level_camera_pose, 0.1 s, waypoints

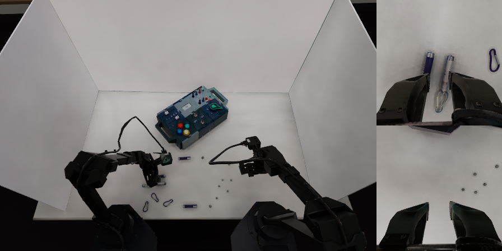R 256 927 323, 1 100 0, -98 1 -18, 29. L -165 1041 340, 24 97 -9, 28 -16 -95, 27. Camera 1078, -2 86 51, 100 2 0
R564732331501600500402501482029 L459760335524597491528484405027

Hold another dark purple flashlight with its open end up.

R564732331501600500402500482030 L464758333521597487556477420028
